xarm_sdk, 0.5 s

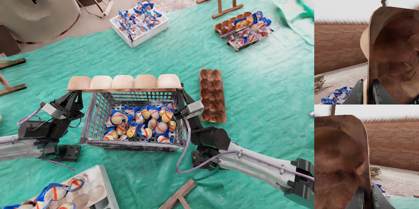R 204 -195 385, 81 39 43, 37 -92 15, 8. L 193 165 373, 72 -51 47, -48 -85 -19, 10. Camera -21 -138 788, 38 4 -92, 5 -100 -2
right.set_servo_cartesian([203.6, -194.5, 385.2, 19.7, -63.1, -176.0])
right.set_gripper_position(79)
left.set_servo_cartesian([193.1, 165.4, 373.4, -22.3, -59.7, 170.1])
left.set_gripper_position(97)

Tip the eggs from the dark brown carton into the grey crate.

right.set_servo_cartesian([251.2, -189.0, 380.3, 19.5, -78.3, -177.1])
right.set_gripper_position(53)
left.set_servo_cartesian([243.9, 167.4, 373.2, -17.7, -74.3, 164.3])
left.set_gripper_position(52)
